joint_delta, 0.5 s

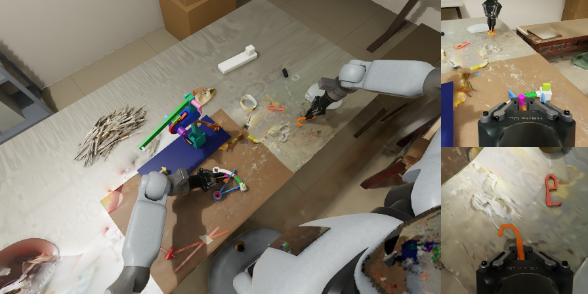R joints 30 17 -109 73 47 -11 -43, 412 -535 49, 16 20 -97, 79 -61 1, 12. L joints 40 -58 20 -77 -14 1 65, 380 -53 60, -18 -85 -50, -98 21 1, 12. Camera 138 129 960, 36 -24 -90, -55 -83 0

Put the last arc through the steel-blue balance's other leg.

R535459495599448453513488 L500500500500500500500488
